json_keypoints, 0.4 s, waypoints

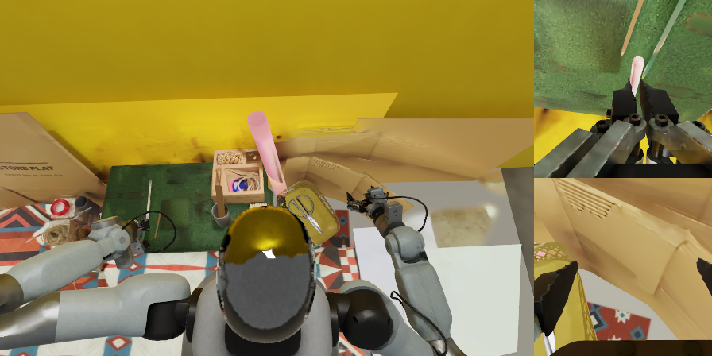R 416 -335 148, 77 21 -60, 27 -96 1, 92. L 275 420 127, 44 3 -90, -22 97 -7, 6. Camera -2 6 1232, 38 0 -92, 3 -100 2
{"right": {"points": [323.3, -360.2, 219.5, 401.1, -280.7, 147.6, 431.3, -388.7, 148.4]}, "left": {"points": [222.2, 415.9, 234.9, 271.9, 432.9, 126.2, 277.8, 407.2, 128.1]}}

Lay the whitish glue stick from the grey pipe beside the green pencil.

{"left": {"points": [189.8, 491.9, 153.5, 268.7, 504.4, 63.4, 269.5, 484.4, 63.6]}}
